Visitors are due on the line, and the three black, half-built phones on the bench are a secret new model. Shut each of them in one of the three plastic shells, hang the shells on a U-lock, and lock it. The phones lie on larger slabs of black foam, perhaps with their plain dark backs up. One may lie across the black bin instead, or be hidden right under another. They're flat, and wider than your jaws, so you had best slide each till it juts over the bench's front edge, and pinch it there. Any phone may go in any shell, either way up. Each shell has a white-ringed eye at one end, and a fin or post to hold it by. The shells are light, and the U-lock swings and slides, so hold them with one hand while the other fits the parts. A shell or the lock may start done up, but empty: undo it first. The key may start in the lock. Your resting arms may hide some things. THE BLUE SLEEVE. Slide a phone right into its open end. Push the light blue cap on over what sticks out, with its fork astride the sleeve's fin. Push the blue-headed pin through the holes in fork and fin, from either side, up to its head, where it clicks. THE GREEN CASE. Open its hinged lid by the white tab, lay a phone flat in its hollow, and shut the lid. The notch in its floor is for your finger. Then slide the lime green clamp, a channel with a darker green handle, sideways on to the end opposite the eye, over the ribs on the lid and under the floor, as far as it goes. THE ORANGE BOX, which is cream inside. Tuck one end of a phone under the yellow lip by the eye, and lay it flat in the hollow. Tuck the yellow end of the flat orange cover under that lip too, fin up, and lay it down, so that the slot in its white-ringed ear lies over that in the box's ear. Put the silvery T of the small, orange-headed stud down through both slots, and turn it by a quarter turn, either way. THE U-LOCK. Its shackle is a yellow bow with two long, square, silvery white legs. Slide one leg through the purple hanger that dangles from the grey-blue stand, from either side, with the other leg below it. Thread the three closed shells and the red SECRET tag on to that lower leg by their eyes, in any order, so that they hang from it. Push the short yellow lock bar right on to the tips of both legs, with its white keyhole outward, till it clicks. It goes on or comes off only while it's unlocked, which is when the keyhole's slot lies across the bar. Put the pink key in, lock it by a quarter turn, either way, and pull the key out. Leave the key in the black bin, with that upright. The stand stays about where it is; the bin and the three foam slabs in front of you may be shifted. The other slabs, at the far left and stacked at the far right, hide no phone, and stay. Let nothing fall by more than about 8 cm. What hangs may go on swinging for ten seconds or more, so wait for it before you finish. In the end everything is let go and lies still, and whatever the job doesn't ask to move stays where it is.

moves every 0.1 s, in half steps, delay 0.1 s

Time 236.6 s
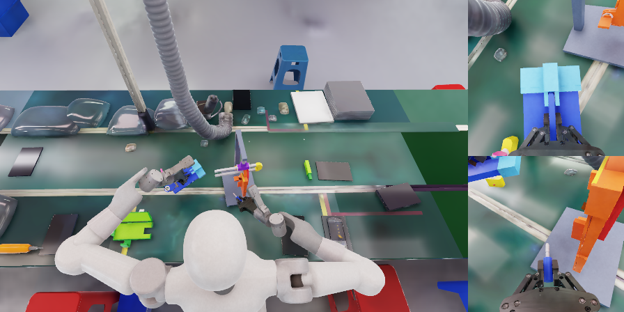C557 R511781373442547566576504565012e618743288 L452768397539574554558525423008e379721298

R362454540523504502490
R363456538523504500490
R373460537523504500490e365578560
R382462532521504500490e372556548
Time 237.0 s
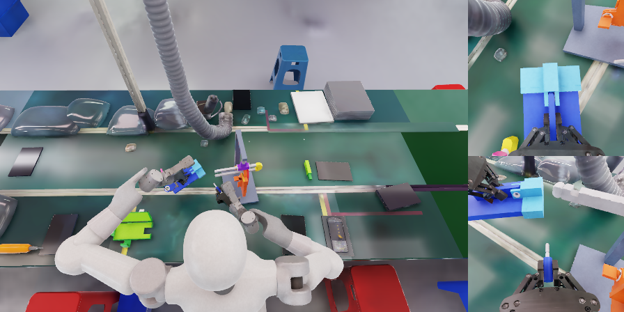C557 R486773382446536576579492561012e595766302 L452768397539574554558525423008e379721298

R407474525515504500490
R423476520512502499490
R451486516508502498490
R467488509506502498490
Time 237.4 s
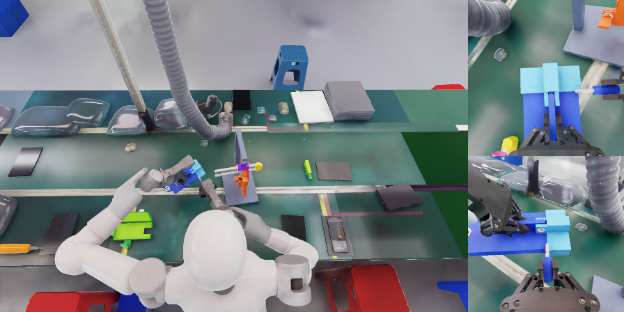C557 R468768387448528581581485557012e577773310 L452768397539574554558525423008e379721298

R487494506
R494496500
hold
hold
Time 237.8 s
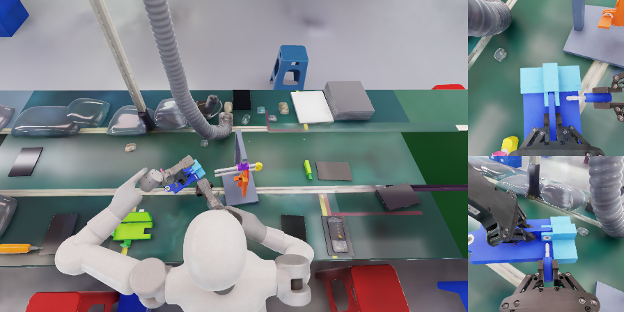C557 R465767388449527582581484556012e573773311 L452768397539574554558525423008e379721298

R494496508500498500490
R489494514500496500490
R488492516
R488492516
R489494514
